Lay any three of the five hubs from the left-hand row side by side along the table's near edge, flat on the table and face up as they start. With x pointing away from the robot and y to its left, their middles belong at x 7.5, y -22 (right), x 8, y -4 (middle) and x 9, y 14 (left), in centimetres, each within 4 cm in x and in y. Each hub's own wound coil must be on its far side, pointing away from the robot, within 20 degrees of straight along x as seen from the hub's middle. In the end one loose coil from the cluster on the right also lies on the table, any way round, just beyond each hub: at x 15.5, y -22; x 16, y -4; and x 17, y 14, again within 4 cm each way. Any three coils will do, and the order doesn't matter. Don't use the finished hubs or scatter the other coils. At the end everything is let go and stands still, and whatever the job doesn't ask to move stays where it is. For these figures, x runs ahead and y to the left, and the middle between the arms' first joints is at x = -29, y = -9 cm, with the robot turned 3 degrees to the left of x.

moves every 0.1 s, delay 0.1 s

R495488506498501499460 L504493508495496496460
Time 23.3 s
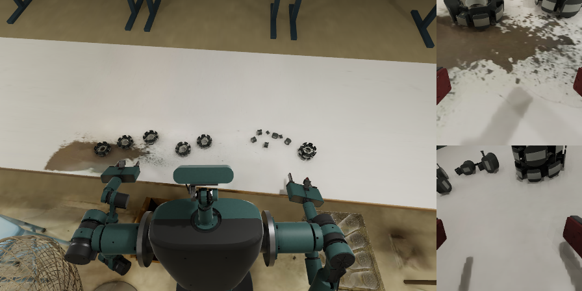C561 R597777360501539592595528487086e587763223 L384777379498561580600500502086e381785273

R487475514497501499460 L509488514489493493460
R472479532494503496468e494546571 L516488529482487488472
R460490546491504494486e486552603 L521494538475481484490
R455493552490504493500 L523493542474477486500
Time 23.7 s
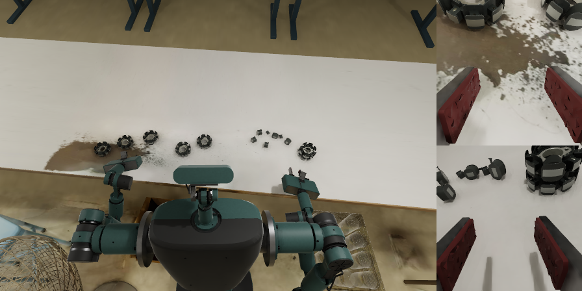C561 R590771368508547588596521481041e583775242 L388775387495577564597489521044e388781301

R455495553489504493500 L523495540473475488500
R453496553490504493500e466501596 L523497540473474490500
R453498552491504493500e472490584 L524497541474473493500
R462500542493503494500 L521496534480480496500
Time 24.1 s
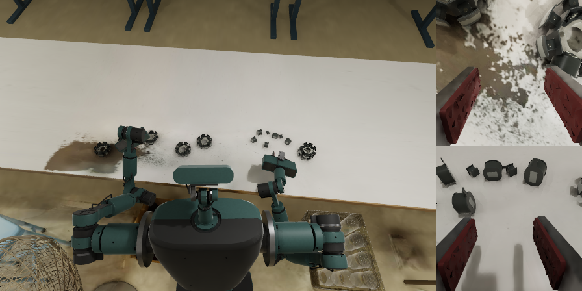C561 R572771390520559578596506472040e570782283 L396775405491596525577491563044e403761336

R469501533495501497500 L518496528486487498500
R482501517 L511498515493494499500
R493499505 L505498503
R497499500 L502502498
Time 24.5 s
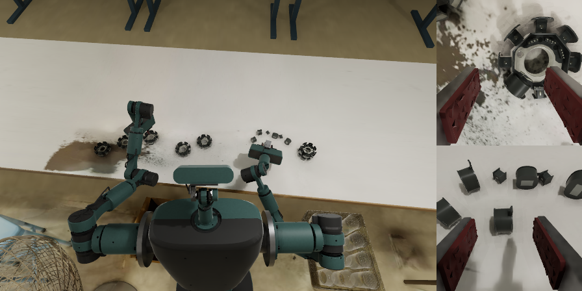C561 R562772401524563574595499470040e563778298 L401773415491599508565499576044e408743349

R496499500 L502502498
R496499500 L503502498
R496498500 L503502498
R496498500 L503502498
R497499500 L503502498
R497499500 L501501499
R496499500
R496499501
R496499501
R496499500
R497508507500503501500 L501511501
R497518514500506501500 L501522503500499500500
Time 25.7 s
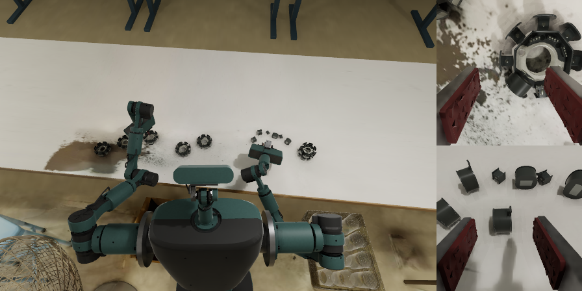C561 R562773401525563574595499469040e563778298 L401774414492599508565500576044e408744348

R499522515500504500500 L499525502
R501522514 L498524501
R501517510 L499519501
R499512507 L499513501
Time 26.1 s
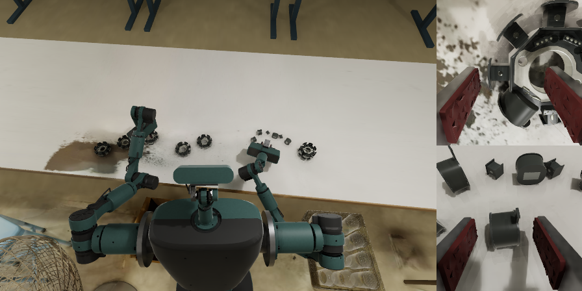C561 R563781407529562573593499464040e564779299 L401784415492599507565500576044e408748346

R498506504 L499506500
R497501501
R497499500
R496499500
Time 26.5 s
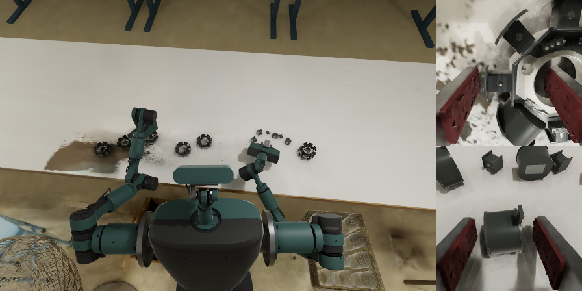C561 R564784408529563572593499464040e566779299 L401786415492599507565500576044e408749345

R497499500
R498499500
R498499500
R498499500
hold
R499500501500501500460 L500500500500499500460
R499500500500501500460 L500500500500499500460
R499500500500500500475 L500500500500500500471
R500500500500500500481 L500500500500500500471
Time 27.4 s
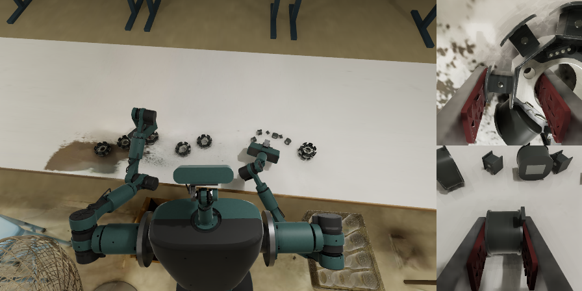C561 R564784408529563572593500463020e565779299 L401786415492599507564500577030e408749345

R500500500500500500481 L500500500500500500471
R500500500500500500481
R498483497 L501486500
R496467494 L501472499
R485468493 L507473490
R474477492 L513480480
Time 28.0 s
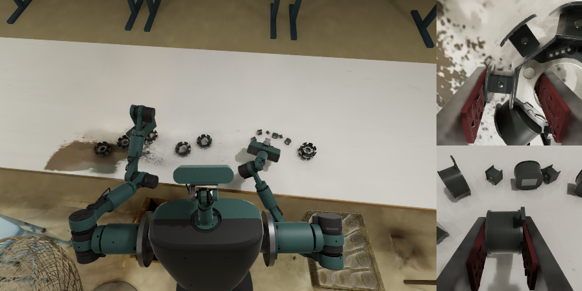C561 R563776407530563572593499463020e563777301 L401779414492599507564500577030e408747346

R482488495 L509491487
R495496499 L502498497
hold
hold
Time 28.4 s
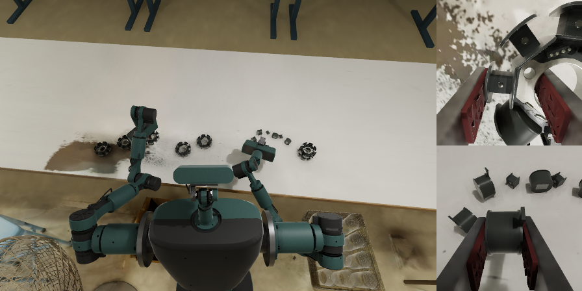C561 R556771405528563573593500464020e558775303 L405776409492599507564500577030e411748345

hold
R490500498500498501490 L503500495501512500490
R481500497500497501490 L506500489502525500490
R469501495499495500490 L508502486502539501490
R459500493499493500490 L509502486503550502490
R455499493498491501490 L511501488503553503490
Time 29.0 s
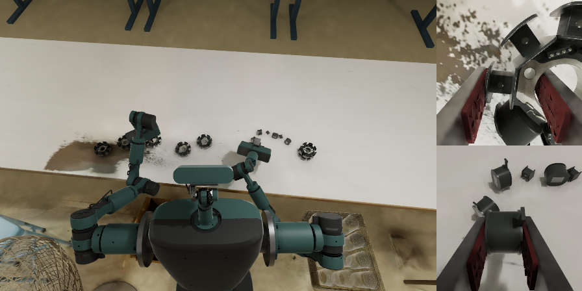C561 R547772403525564573595500468020e555774301 L407775406495599513592499539030e407753342

R453500493498490500490 L513501490503553504490
R453500493499489500490 L515501491502552505490
R453500492499488501490 L516501491502552506490
R454500492500488501490 L518501491501552506490
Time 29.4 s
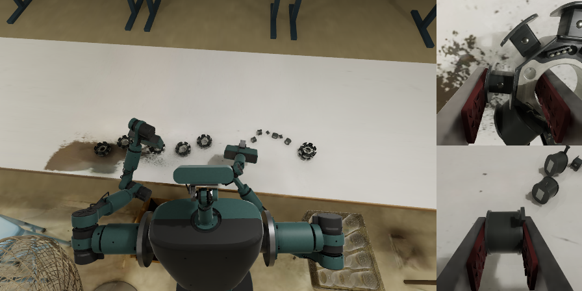C561 R528772400513565575599500483020e549772299 L413776401501598518591506460030e398758340

R453500493500488500490 L520500489500551506490
R455500493500489500490 L522500487499550505490
R453499492501489500490 L523500486498550505490
R454500492502489500490 L523500483496549505490
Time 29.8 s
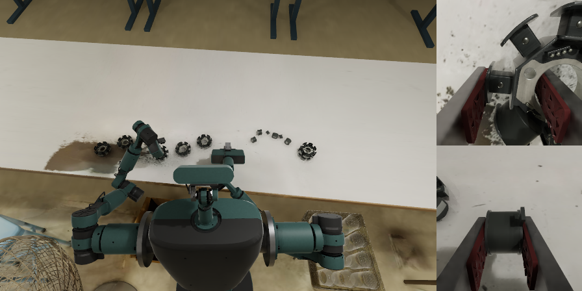C561 R508772397500565576600500500020e545770297 L422776396506599514535511407030e390756342

R456500493502490500490 L524499481496548504490
R461504494501492500490 L524500478495547502490
R464507494501493500490 L523502475495545501490
R474514496501495500490e496499492 L520505476495539500490e508500501
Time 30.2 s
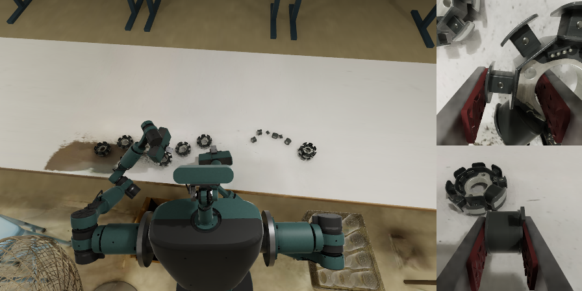C561 R490773395490563577599500514020e542768296 L433777388507600502464505407030e389752345

R482520497501496500490 L517507477495534499490e510503498
R491521498 L513514483497522499490
R497519499 L508521489498511499490
R499515500 L504520494499505500490
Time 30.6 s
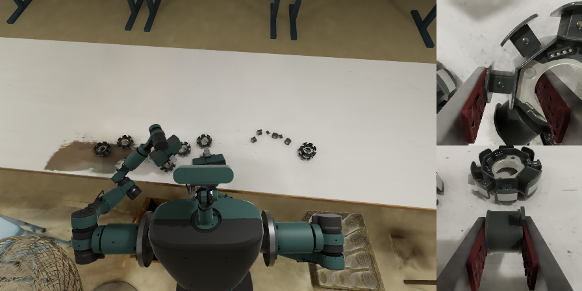C561 R483780393485562577598500519020e542768293 L439781380507600494429501430030e391753345

R500510500 L501516498
R500505500 L500508500
L500502500e503504497
Le504503497
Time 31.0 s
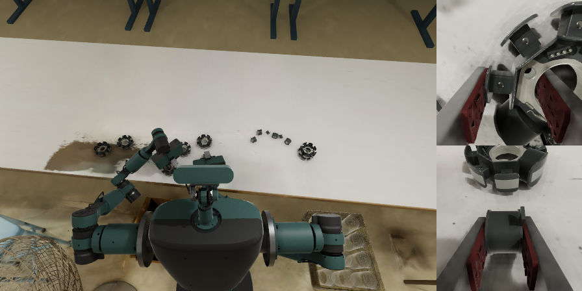C561 R483784393485563577598500519020e543769293 L440786379506600493427500432030e390756343

hold
hold
hold
R500500500500500500520 L500501500500500500514
R500500500500500500520 L500500500500500500514
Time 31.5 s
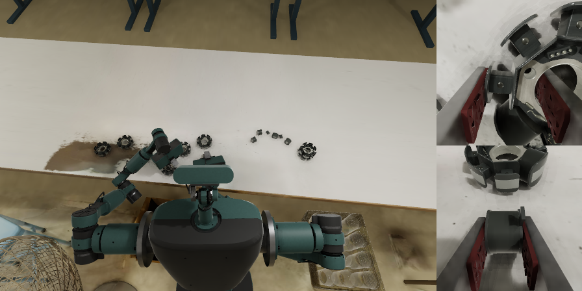C561 R483784393485563577598500519022e543769293 L440786379506600494427500432030e391756343

R500500500500500500516 L500500499500500500512
hold
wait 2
R501487492 L499489501
R503474484 L498479502
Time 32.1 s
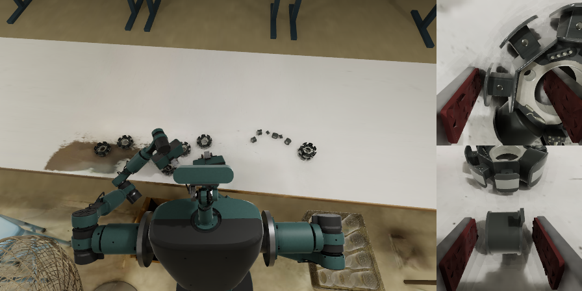C561 R484783393486563577598499519039e543769293 L440786379506600493427500432043e391756343

R521469488499497500500 L502472513506504499500
R538466494499494500500 L506469522512509498500
R551481508499493501500 L510482533509513501500
R556495520499492501500 L513496541504515505500e518475516
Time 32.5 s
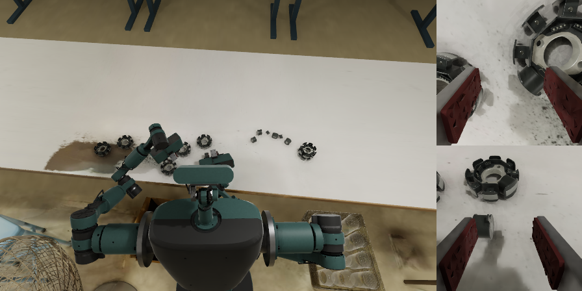C561 R494770389481563575597499525039e546771292 L441776385507600502421507440043e393750347

R560501525499492500500e550517533 L511500534500511506500e525478512
R559499525500491500500e560515538 L509501524497507505500
R561499526501490500500 L505500513498503502500
R558500524501491500500 L501498504
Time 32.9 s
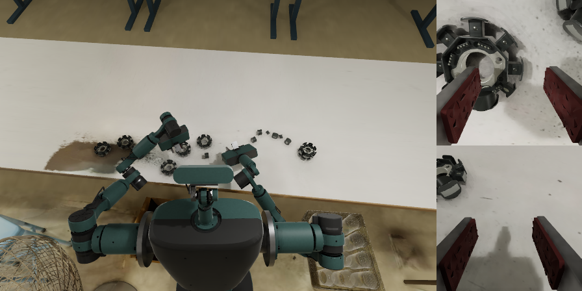C561 R518771399470564571592500539039e567776304 L445776398500600501412500452043e399741353

R561502523501492500500e595496533 Le511507495
R562503522501492500500e604485525 Le513508494
R552504517500494499500 L502501499
R541504512500496499500
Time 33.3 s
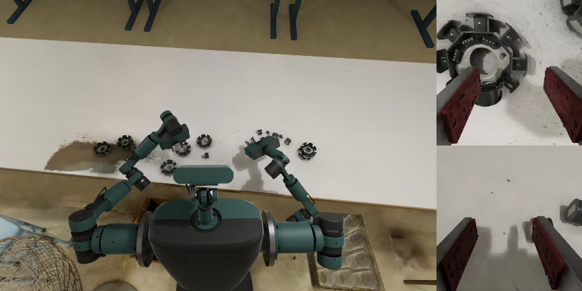C561 R543771409462563567587500549039e601775315 L445775399500600501412500452043e403742352

R520503505e536488500
R508501502e515495500 Le504502498
Le504502498
hold
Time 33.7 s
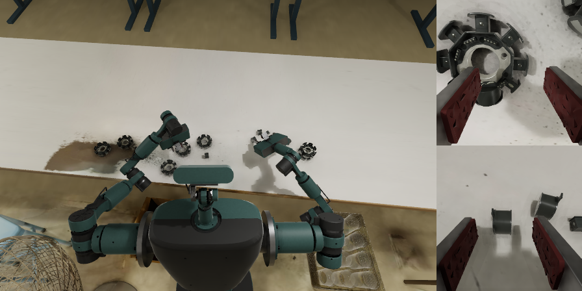C561 R551772411460563567585499552039e614771315 L445775399500600501412500452043e403742351

hold
hold
R494509504500503500500 L499509500500503500500
R489519508500506500500 L498517500500506500500
R489525510500505500500e501499499 L498521500500504500500
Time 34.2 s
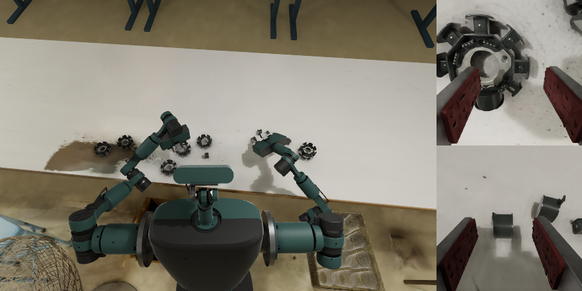C561 R549774412462563568587499549039e613771315 L445778399500600501411501455043e404743351

R491525512500503500500e509495503 L499521500e504514491
R497519511 L500516499e507512491
R497513507 L501512499
R498507503e508495503 L500506500
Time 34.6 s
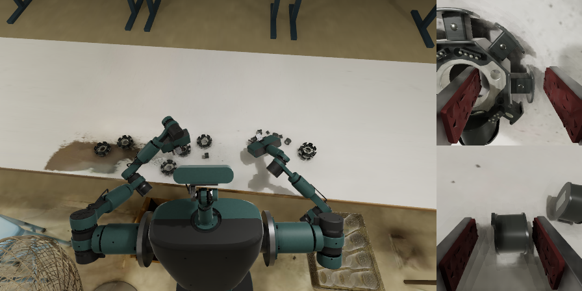C561 R546783416464563569589500546039e613771316 L445785398500600501410500457043e404748348

Re509494503
R502499501
hold
hold
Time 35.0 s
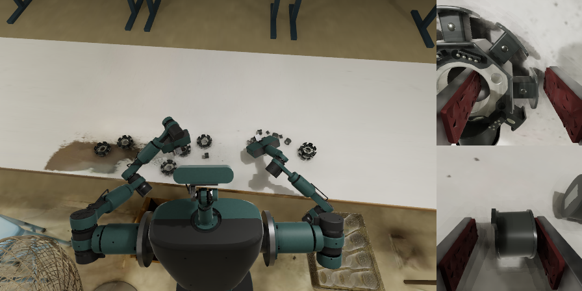C561 R545785417465563569589500546039e615770317 L445786398500600501410500457043e404748348

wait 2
R500500500500500500461 L500500500500500500460
R500500500500500500461 L500500500500500500460
R500500500500500500475 L500500500500500500472
R500500500500500500481 L500500500500499501472
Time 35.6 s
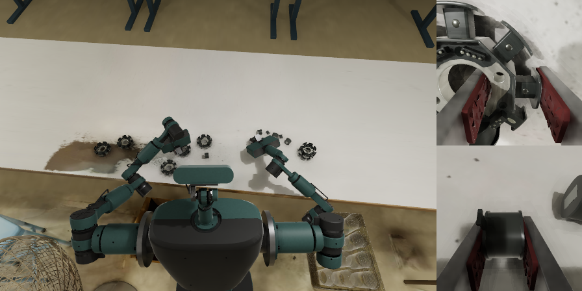C561 R545785417465563569589500546020e615770317 L445786399500600501410501457029e404748348

R500500500500500500481 L500500500500500500472
R500500500500500500481
R501484497 L500486499
R503467493 L502472498
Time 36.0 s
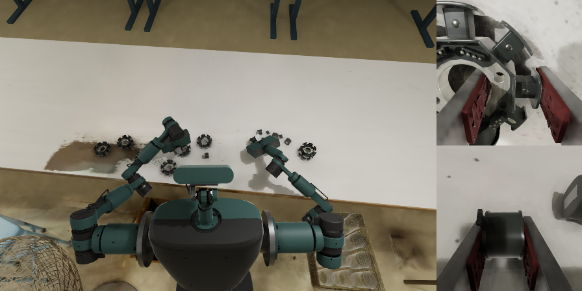C561 R545784416465563569589500546020e615769317 L445785398500600501410500457029e404748348

R496470484 L510474491
R489477476e501497504 L517480484
R493489485e503497502 L512490490e517501496
R498497497 L504498497e510502496
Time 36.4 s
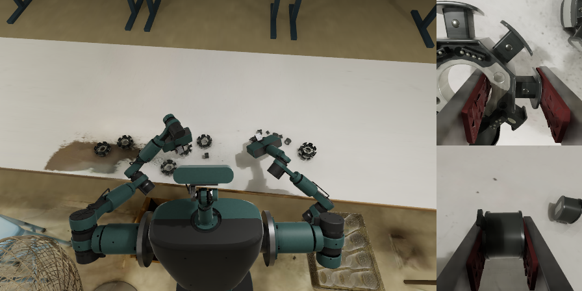C561 R543772410464563569589500546020e615767320 L449776395500600501410500457029e408745349

R500500500
hold
hold
hold
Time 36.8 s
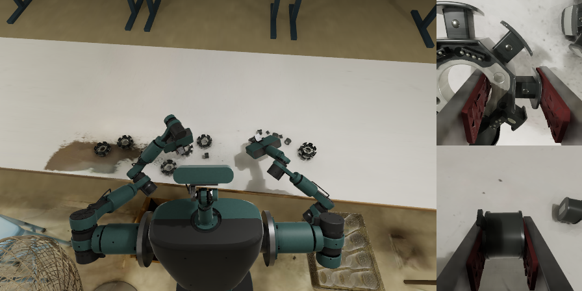C561 R542772409464563569589500546020e615767320 L449776394500600501410500457029e410747348

R494500493 L508494493503503498490
R489500485 L517489485506507496490
R480500475500499500490 L529488475509514495490
R475501469 L538488468511519495490
R474504469500498500490 L540496466504521499490e524507488
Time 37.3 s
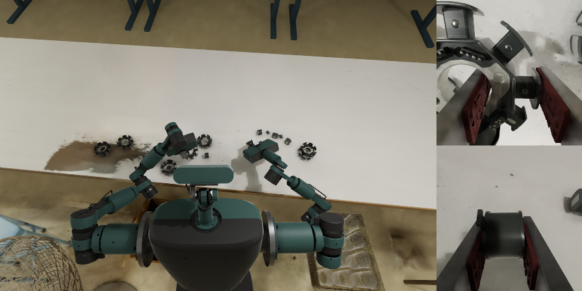C561 R538772402465563569589499546020e613769318 L459771386506599511405509472029e413750345

R476507471 L539503466497521505490e532497491
R483515478e488514480 L530514473493517507490
R488521484e493513477 L521524481491513507490
R494521492 L511528490494507504490
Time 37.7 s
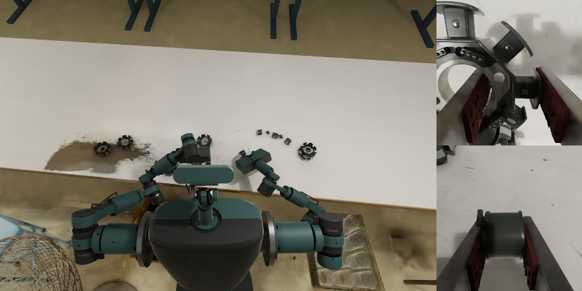C561 R529776391463563569588499547020e607774313 L473775374502600505400502499029e422751341

R497519497 L506527496498503501490e504512489
R500515499 L501522499e504512488
R501511500 L500516499
R500505500 L500507500
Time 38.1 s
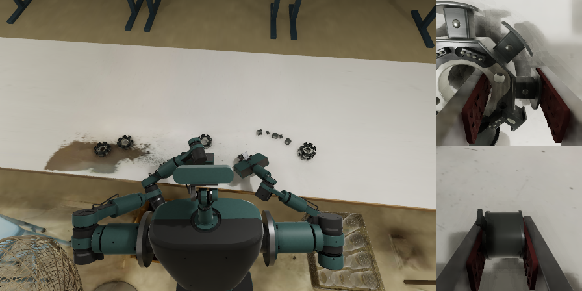C561 R527783390463563569588500548020e608776308 L475785372500600501400500504029e424754338

L500502500
hold
hold
R500501500500499500520 L500500500500500500515
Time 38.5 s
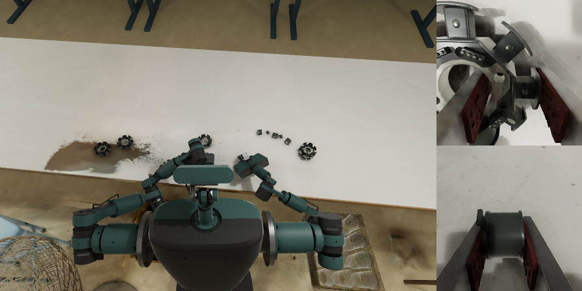C561 R527784390463563569588500548020e608776307 L475786372500600501400500503029e424754337

R500501500500499500520 L500500500500500500515
R500500500500500500516 L500500500500500500512
hold
hold
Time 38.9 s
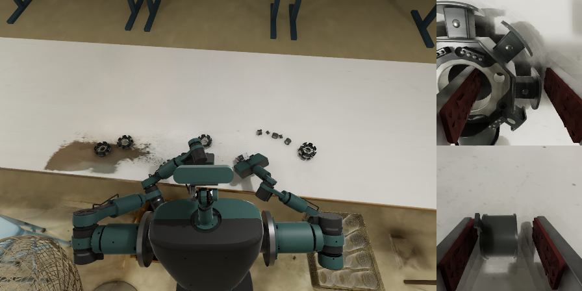C561 R527784390463563568588500548039e608776307 L475786372500600501400500503044e424754338

hold
R502492496 L500485500
R505484492 L500470500
R510473491500501501500 L479471508503495500500
R515465491500503500500 L457477515506489501500
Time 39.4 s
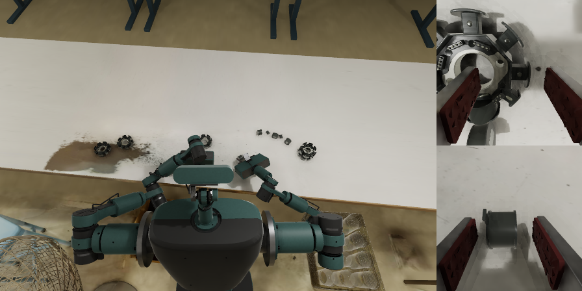C561 R529780387463563568588500548039e608776308 L473779373500600502400500502044e424752339

R521474511500506500500 L445489519507484501500
R525485530500507500500 L443498519507483500500
R525494538500508500500 L442501518507482499500
R524498541500509500500e494496511 L441501519507481499500
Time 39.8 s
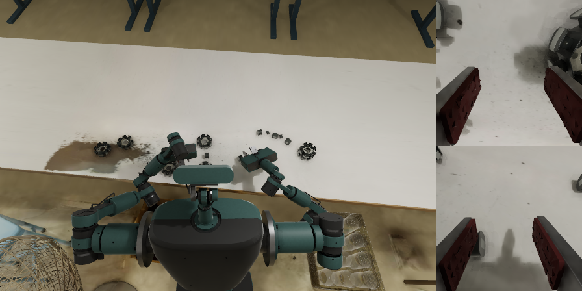C561 R538770394469563571592500540039e608773314 L451774380499599512402501480044e413756340

R524500540500509500500e492498509 L441502519506480500500
R524500539500508500500 L443501518505479499500
R526502538500508500500 L442500518504478499500
R527503534501507500500 L444501518503479500500
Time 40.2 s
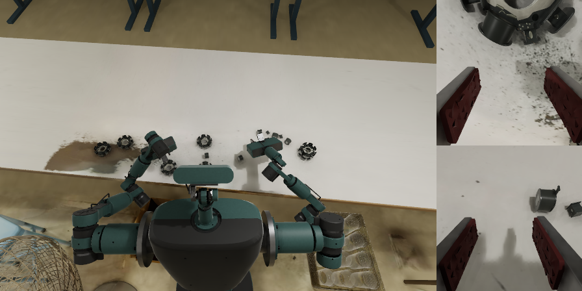C561 R549771411479563575596499528039e607771319 L426774388495598519413505451044e398760339

R522503526501505500500 L442501519501479501500
R517503518e498500501 L442500518499479501500
R508501509e496502499 L442499518499480501500e469489506
R501500502 L442500518498481502500e468487506
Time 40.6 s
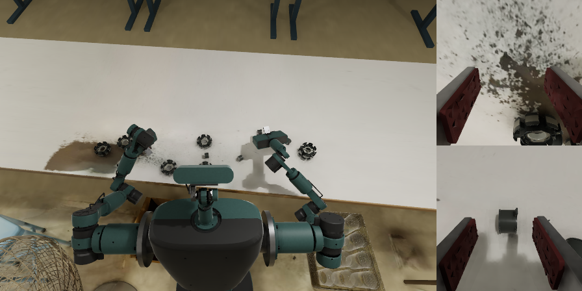C561 R558772421484563576598499522039e608770321 L402775396489598518432505427044e387759339

L441499519498482502500
L441499519498483502500
L453499515499488502500
L465498511499492502500
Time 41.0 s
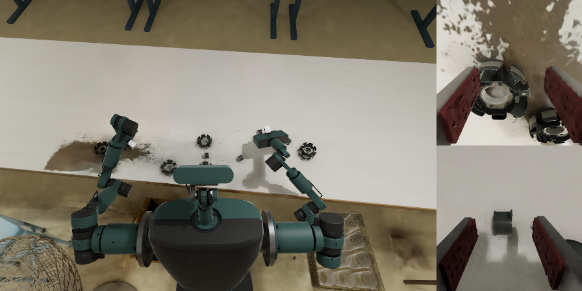C561 R558772422484563576598499521039e608770321 L377775403482598511453501412044e376753342

L482499506499496501500
L494499502
hold
hold
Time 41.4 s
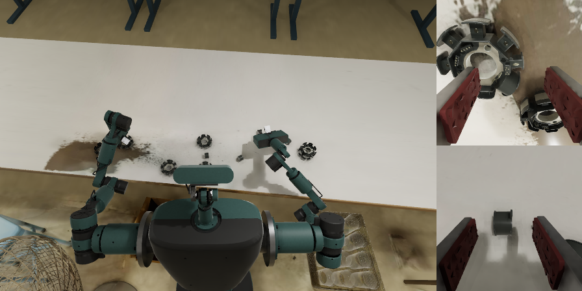C561 R558772422484563576598499521039e607770321 L370774405480598509458500409044e372751342

hold
R496510505500504500500 L497510502500501500500
R493520511500507500500 L494519505500502500500
R493524513500505500500 L493522504
R496524513 L495522502
R498519510e488506495 L497518501
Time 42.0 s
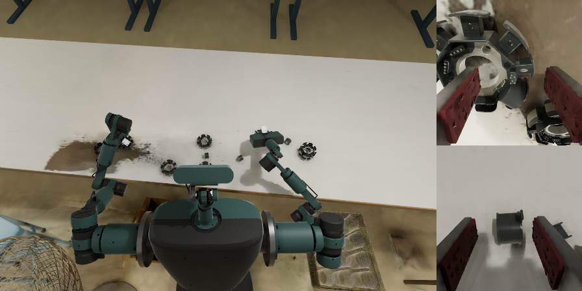C561 R555779426488562577599500515039e603771320 L369781407481598510456500410044e371752341

R499513508e488505496 L497513500
R499506504 L498506500
R500502501
hold
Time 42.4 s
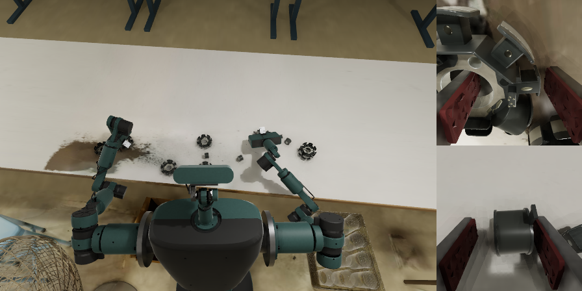C561 R555784429489563577599499515039e600773319 L368786407481598509456500410044e370754339

hold
R500500500500501500461 L500500500500501500460
R500500500500501500461 L500500500500501500460
R500500500500500500475 L500500500500500500471
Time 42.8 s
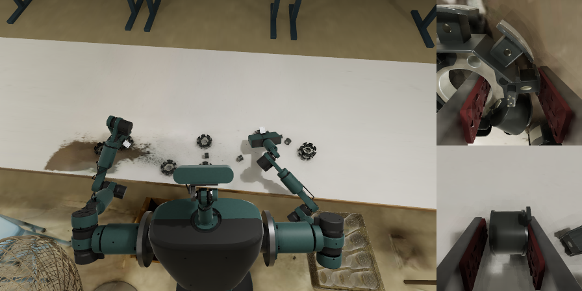C561 R554784429489562578599499515022e600773319 L368786407481598509456500410030e370754339

R500500500500500500481 L500500500501500500471
R500500500500500500481 L500500500500500500471
R500500500500500500481
R500483496 L500490500
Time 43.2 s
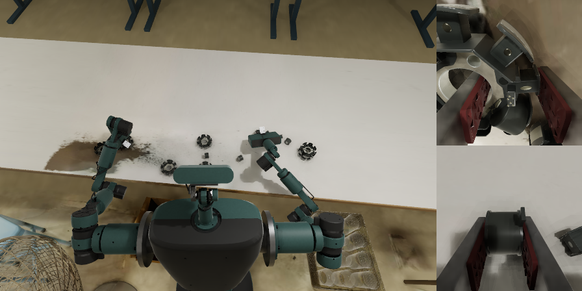C561 R554784429489562578599499515020e600773319 L368786407481598510455500411030e370754339

R501467493 L500480500
R489469492 L500474501
R476476491 L500474501
R484488494 L500486500
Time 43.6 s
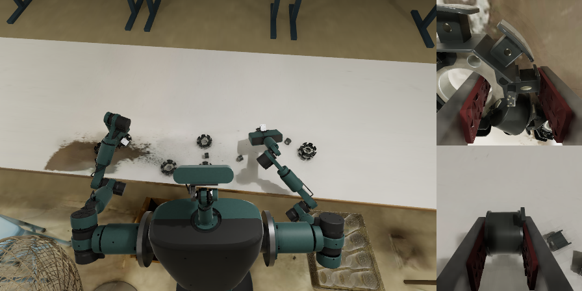C561 R553774426490563577599499514020e598771322 L367778407481598509456499410030e370751341

R496496499e491502499 L500496500
R500500500e494502498
hold
hold
